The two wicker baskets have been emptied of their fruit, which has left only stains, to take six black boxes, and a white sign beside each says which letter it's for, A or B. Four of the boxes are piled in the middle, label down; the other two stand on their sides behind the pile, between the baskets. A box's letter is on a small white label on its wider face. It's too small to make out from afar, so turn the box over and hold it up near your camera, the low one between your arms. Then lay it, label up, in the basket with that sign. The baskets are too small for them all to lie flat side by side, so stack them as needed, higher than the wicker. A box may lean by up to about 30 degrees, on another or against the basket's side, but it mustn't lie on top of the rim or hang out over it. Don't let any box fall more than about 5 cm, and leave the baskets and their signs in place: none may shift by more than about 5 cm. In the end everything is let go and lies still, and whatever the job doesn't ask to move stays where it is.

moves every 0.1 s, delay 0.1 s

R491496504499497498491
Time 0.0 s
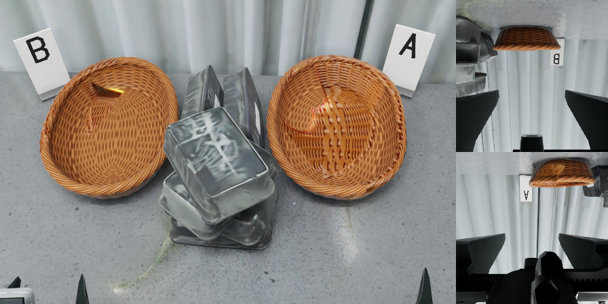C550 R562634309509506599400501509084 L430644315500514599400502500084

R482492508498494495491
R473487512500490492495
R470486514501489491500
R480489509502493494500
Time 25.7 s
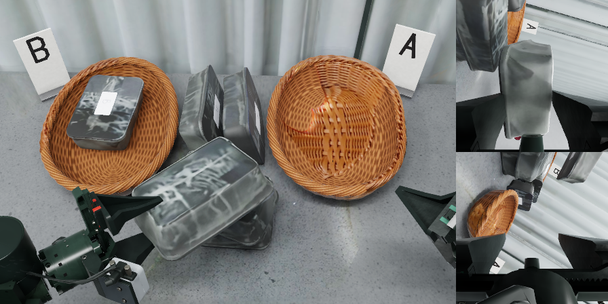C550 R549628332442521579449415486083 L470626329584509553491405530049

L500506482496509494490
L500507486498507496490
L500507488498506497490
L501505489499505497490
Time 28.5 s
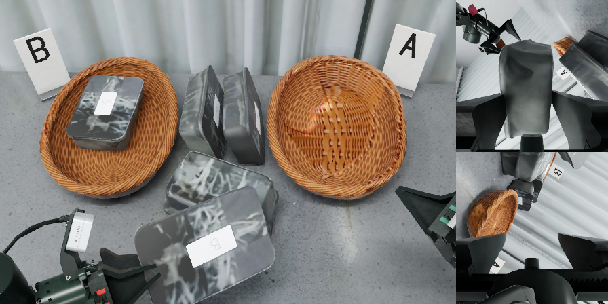C550 R549628332442521579449415486083 L470636317593499536476573564049

hold
hold
R491505499501500496500 L495496510497497499490
R482509499503500492500 L491493520494493498490
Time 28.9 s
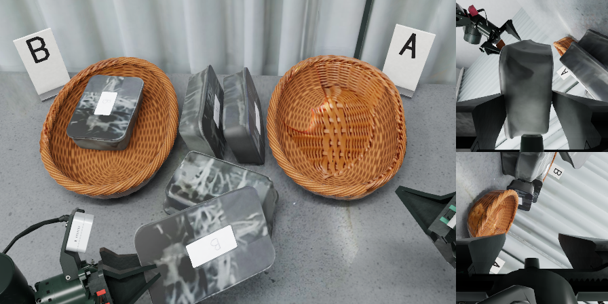C550 R549629331443522579448415486083 L470636318593499536476573564049

R475512499505500489500 L486492530490489497490
R473514499506500487500 L484493535488487496490
R481510500505501490500 L487496527490490496490
R480510500505501489500 L487498527490490496490
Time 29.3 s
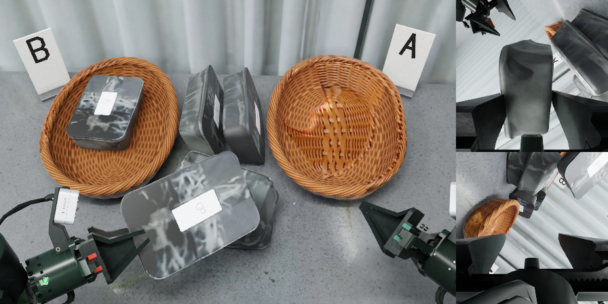C550 R539634330444525579439423481083 L465632328588499547471578555049

R475512500506500487500 L486497532489489496490
R477512499505500488500 L486497531490488497490
R477512500505501488500 L486500531490488496490
R472515500506501486500 L485501533489487495490
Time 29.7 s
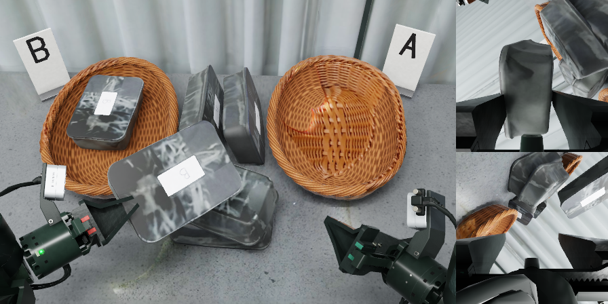C550 R530638329447528580429434476083 L461631338582502558468585542049

R477513500505500488500 L486501530490488496490
R478512500505500488500 L486501530491488496490
R473514500505500486500 L485502533490487495490
R476513499505500488500 L486502529491488495490
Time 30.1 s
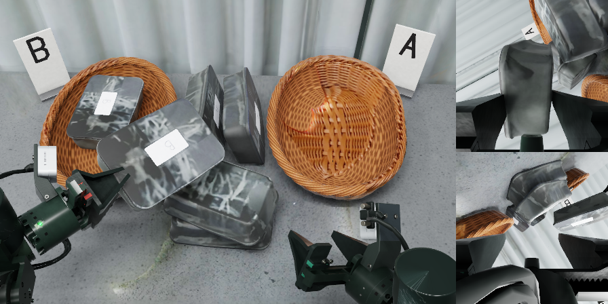C550 R519644328450532580420448471083 L456631349572505569467590528049

R477512500505500488500 L487502529491488495490
R473513500505500487500 L486502532491488494490
R476512499504500488500 L487502529492488495490
R490506501512495478500 L486502529492488494490
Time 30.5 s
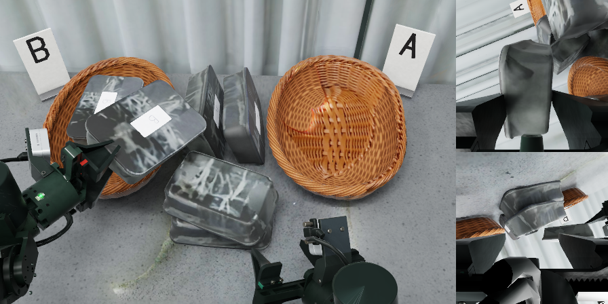C550 R508649327453536581413463466083 L450631361561509578469594514049

R500501502518488467500 L486502533492487493490
R501500502517488470500 L487502528493488494490
R500501500517487467500 L487503528493488494490
R500500500520485463500 L485503533492487493490
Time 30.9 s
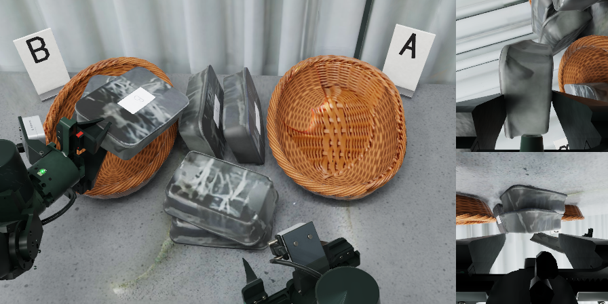C550 R506650328455535582413501451083 L446632371550512586474597502049

R500501500517487468500 L486503528493488494490
R500501500517486467500 L486504528493487494490
R500501500519484463500 L486504532493486493490
R500502500516487468500 L487504527494488493490
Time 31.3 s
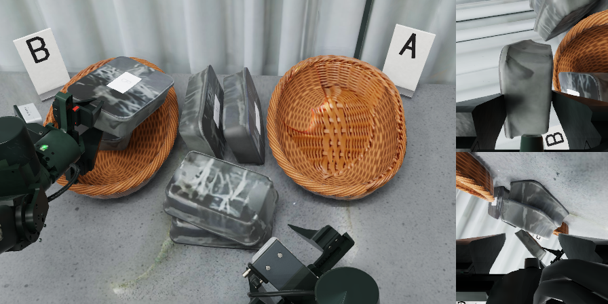C550 R507649328455535582433548443083 L441632382538516591482598491049

R500502500518486465500 L485506527494487493490
R500502500521484460500 L484506532494486492490
R500502499516487469500 L488506525495489494490
R500501499517486467500 L490512519496491495490
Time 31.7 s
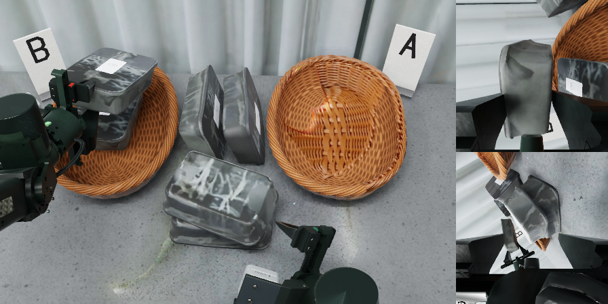C550 R507648328455535582473582450083 L435633393524519595492598482049

R500501500520484461500 L492515518496492495490
R500501500515488470500 L493513513497493496490
R497506505507494486500 L496510507499495498490
R494510508502498496500 L498509505500497499490
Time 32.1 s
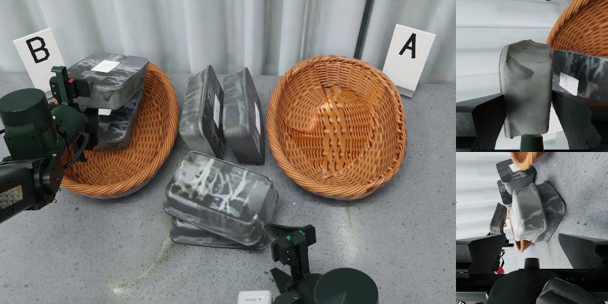C550 R506648329456536582514593467083 L433638398518522596498597478049

R494509509 L499509504
R494505508 L498508503
R495505507 L498506503
R497505504 L498506502
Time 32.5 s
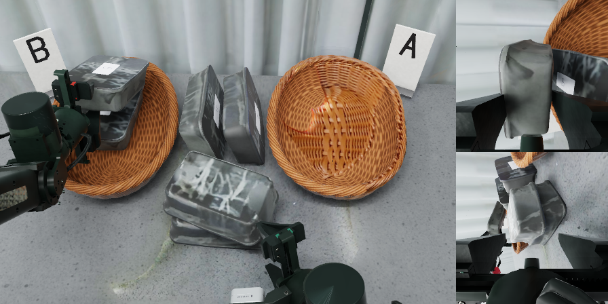C550 R504651332456535582517594469083 L433640399517522596498598478049

R498503501 L499508502
R498501500 L499509501
R499502500 L499511501
R499503499 L498510501
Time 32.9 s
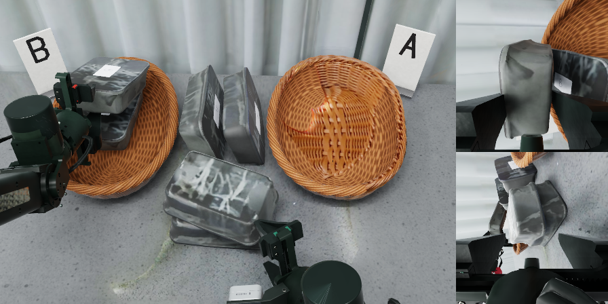C550 R504652333456535583517594469083 L433642400517522596498598478049

R499503499 L498507501
R499502499 L498504501
L498504500
L498504500
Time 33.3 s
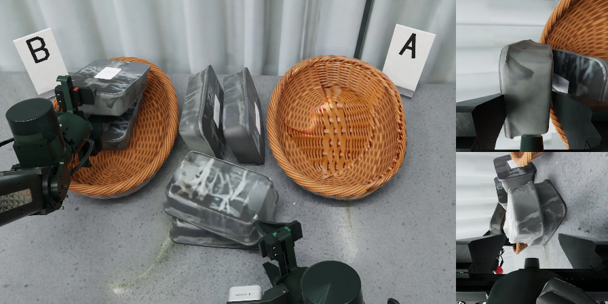C550 R503652332455535582517594469083 L433643400517522596498598478049

L498504500
L498504501
L499504501
L499503500
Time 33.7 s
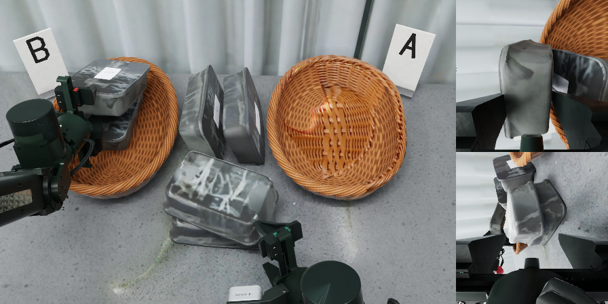C550 R503652332455535582516594469083 L433643400516521596499598479049

L499503500
L499503500
L500502500
L500502500
L500502500
L500502500
L500502500
L500502500
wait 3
R496503510 L500501499499499499514
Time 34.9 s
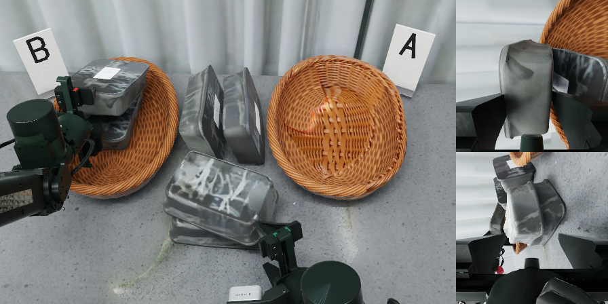C550 R503652332455535582516593469083 L432643400516521596499598479049

R491506519 L500500500499500499506
R489506521 L500501501492500501523
R490505519 L502496503488501502518
R493504514 L502496505485501503517
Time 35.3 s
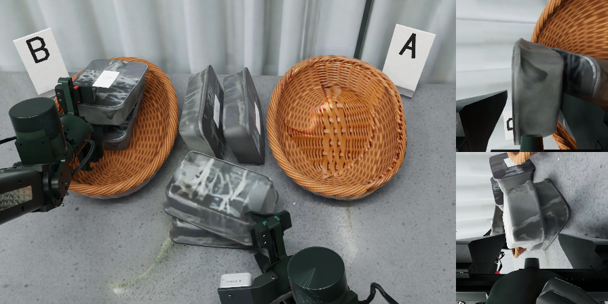C550 R500655339455536582516593468083 L432646400514530594500595470067

R495503509 L504498505483502503508
R497501504500499500460 L504505504482502504500
R499500502500499500460 L503513502481501504500
R500500501500500499460 L503517501481501503500
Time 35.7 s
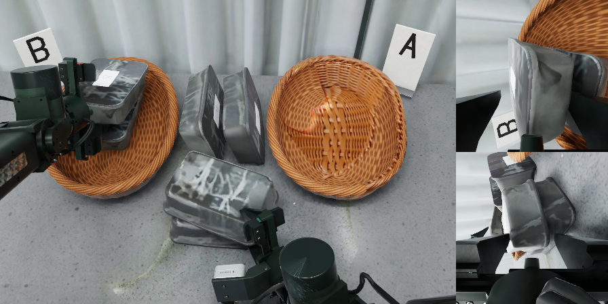C550 R498656342455535582515594468063 L432647402513551585496586449079

R501504499499500498460 L503515502482501503500
R501504499499500498460 L501507496489502502500
R501503499499500498460 L500501490496502501500
R502495498 L499493487
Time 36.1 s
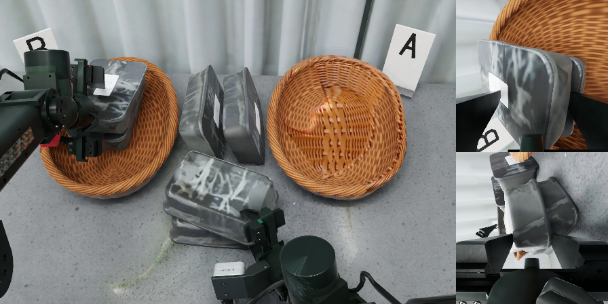C550 R498655342455535582515594469057 L432653401512568572493573432079

R503488497499500499490 L498487485503501500500
R506480490499499503490 L499480482505502499500
R508472485499498507490 L499475480506503499500
R510469479499496511490 L502473478507505499505
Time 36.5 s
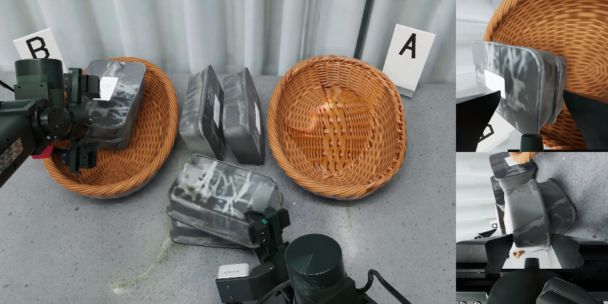C550 R500652339454538581516593466057 L432651393512569572493573432079

R512473474498495514490 L505473476508506499505
R509480477498495512490 L505478480508506499500
R509481476498494513490 L507480477510508498500
R512480472497493515490 L509481472512510497500
